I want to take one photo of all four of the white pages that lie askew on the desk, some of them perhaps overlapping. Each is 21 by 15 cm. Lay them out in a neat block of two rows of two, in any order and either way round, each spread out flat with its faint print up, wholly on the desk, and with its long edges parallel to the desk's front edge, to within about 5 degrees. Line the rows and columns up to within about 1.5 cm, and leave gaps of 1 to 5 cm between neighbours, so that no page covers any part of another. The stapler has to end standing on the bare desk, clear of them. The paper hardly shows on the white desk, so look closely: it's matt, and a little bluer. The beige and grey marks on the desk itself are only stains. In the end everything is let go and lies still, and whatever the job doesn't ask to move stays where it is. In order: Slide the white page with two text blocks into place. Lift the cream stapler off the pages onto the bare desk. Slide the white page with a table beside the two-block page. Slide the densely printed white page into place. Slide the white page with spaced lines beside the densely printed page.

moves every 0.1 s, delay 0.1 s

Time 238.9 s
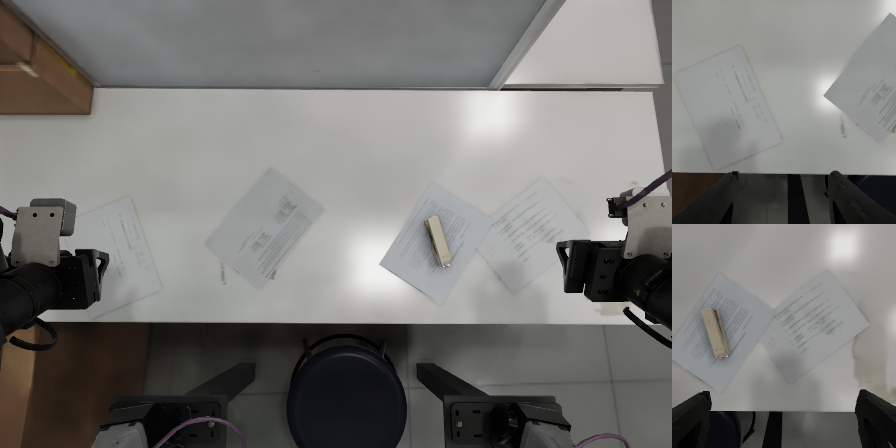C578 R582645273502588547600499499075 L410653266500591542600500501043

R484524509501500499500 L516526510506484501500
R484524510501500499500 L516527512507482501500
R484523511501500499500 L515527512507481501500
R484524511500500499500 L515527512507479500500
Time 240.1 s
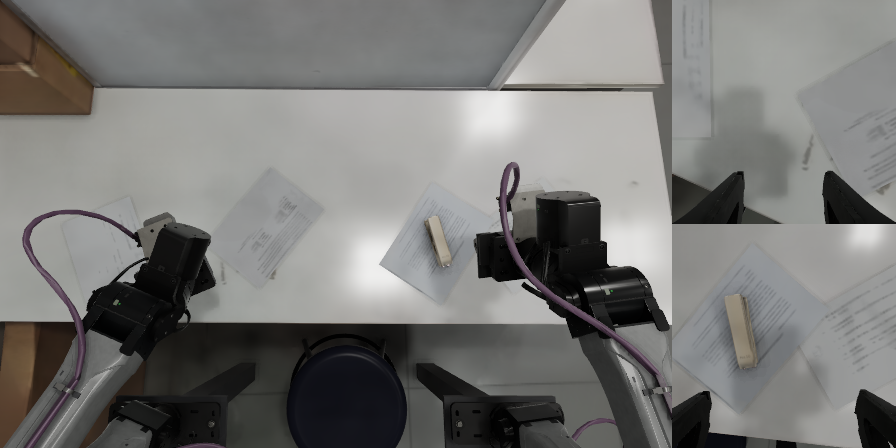C578 R563673280498592539600498510075 L432688269480590538591503541040

R483532509497497499500 L511532507505477500500
R483533510496497499500 L511533506506477500500
R484530509497497499500 L509530505505479501500
R484532508496496498500 L509533504504479501500
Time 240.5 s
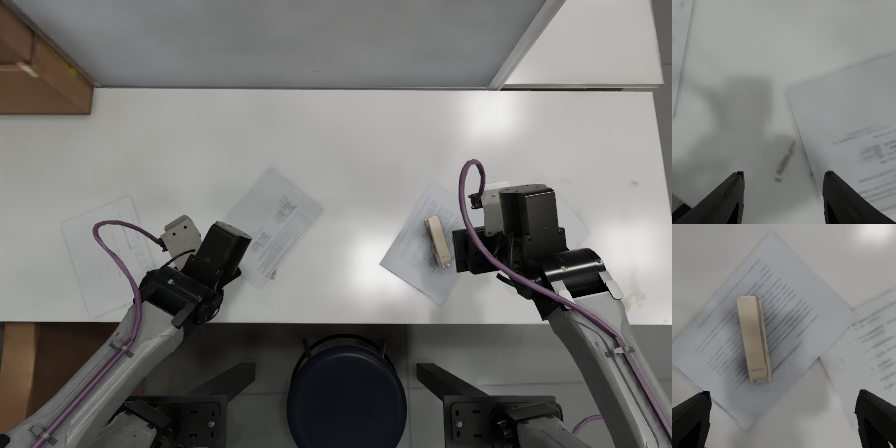C578 R557683283496594535599499514075 L438699270473590534582503558040

R485530506496496498500 L507531504504479501500
R485529506496496498500 L507530504504481501500
R490523503497498499500 L504520504505485501500
R493519501497498499500 L503514506505488501500
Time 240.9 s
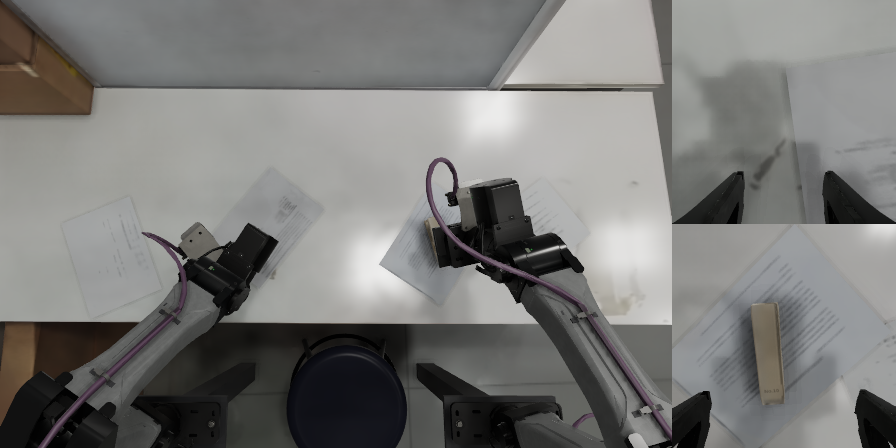C578 R551692285495595531598499519075 L441711270467590529571504570040

R495516500497499499500 L502511506505491502500
R494517500497498499500 L501512505504493502500
R494516498496498499500 L500511503503495503500
R495513498497498499500 L500508503503496503500
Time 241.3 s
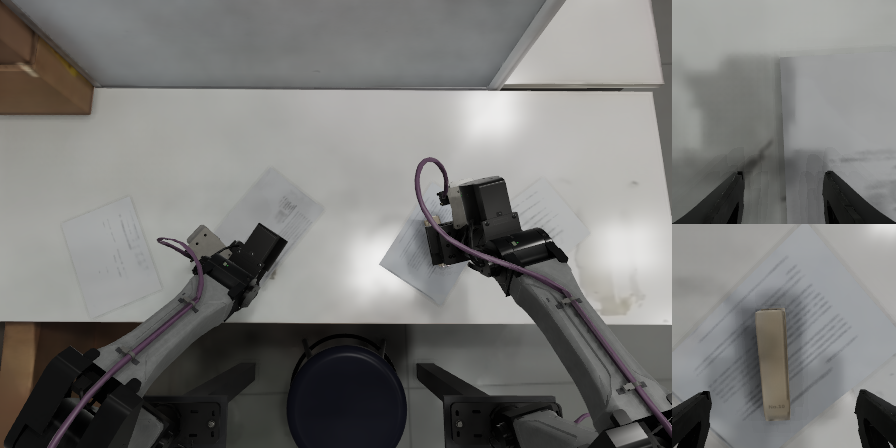C578 R550696287495595529598499521075 L443716271466589529565500576040

R496511497497498499500 L498508502502496503500
R496511497497499499500 L497508501501497503500
R496512496497499499500 L497508500501498503500
R497513496497499499500 L496508500501499503500
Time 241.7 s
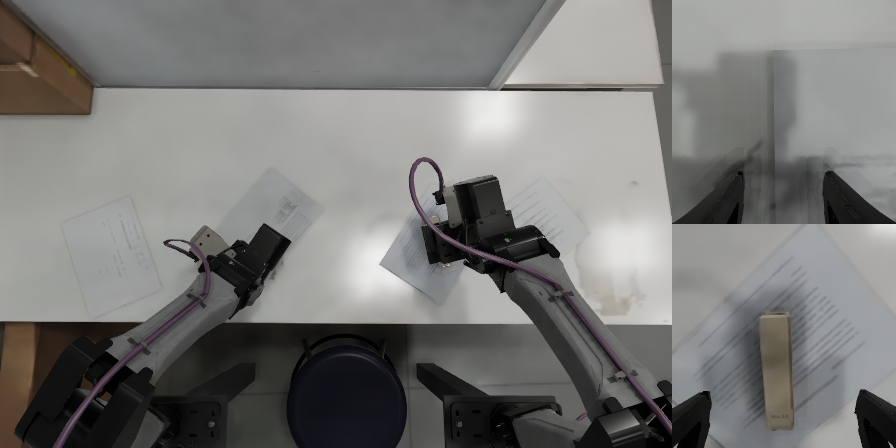C578 R549699287495596529598499522075 L444718272466589529563499578040

R498511495 L496506499500499504500
R499509495 L494505497500499504500
R499508494 L494504496499499504500
R499507494 L494502496500499504500
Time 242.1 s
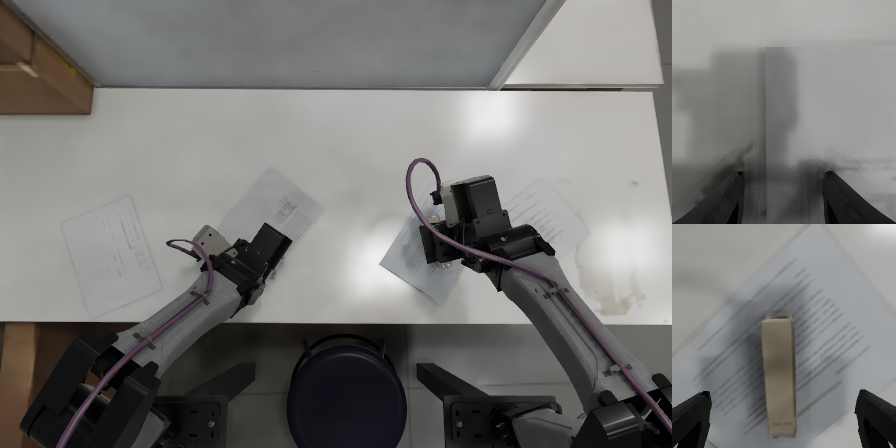C578 R548700288495596529598499522075 L445720273466589530563498578040

R499507494497500499500 L493502496499499505500
R500507493497500499500 L493502496499499505500
R500506494 L493502495499499504500
R501504495 L495501496499500503500
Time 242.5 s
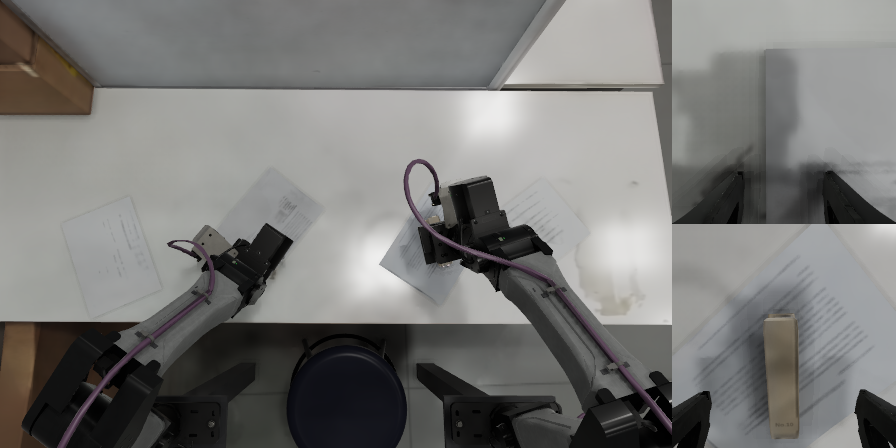C578 R548701287495596528597499523075 L445720273465588531562498578040

R501502498 L496501496
R501501498 L497501497
R501501498 L498501497
R501501498 L499501498
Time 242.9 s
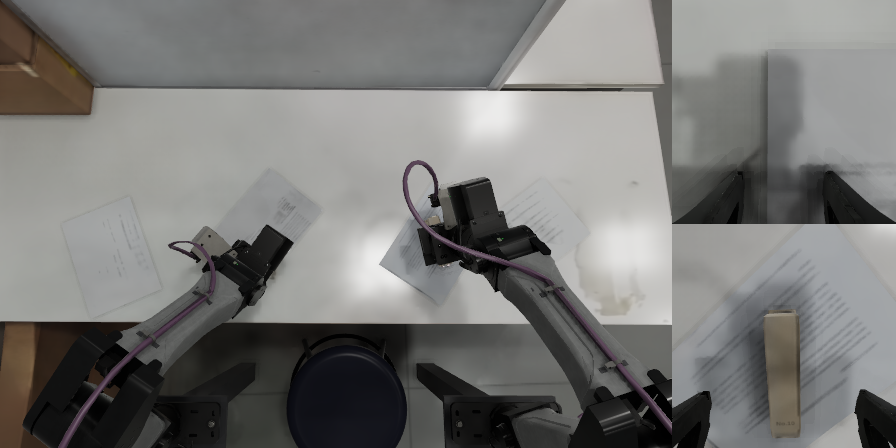C578 R548702287495596527597499522075 L444720273463588531562499578040

L499501498
hold
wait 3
R499509501500498500500
R499518501500496500500
